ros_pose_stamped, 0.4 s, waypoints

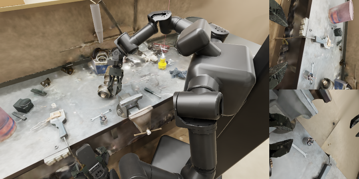R 465 55 148, -15 63 -76, 98 22 -1, 26. L 378 443 137, 75 -31 -59, -38 -93 1, 95. Camera 56 591 826, 31 -65 -70, -90 -43 -1
right_pose: {position: {x: 0.4646, y: 0.0554, z: 0.1478}, orientation: {x: -0.588, y: -0.731, z: -0.213, w: 0.272}}
right_gripper: {position: 0.0257}
left_pose: {position: {x: 0.3781, y: 0.4428, z: 0.1374}, orientation: {x: 0.874, y: -0.171, z: 0.445, w: 0.092}}
left_gripper: {position: 0.0946}

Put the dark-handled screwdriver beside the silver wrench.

right_pose: {position: {x: 0.4222, y: -0.0385, z: 0.1609}, orientation: {x: -0.426, y: -0.838, z: -0.152, w: 0.307}}
right_gripper: {position: 0.0318}
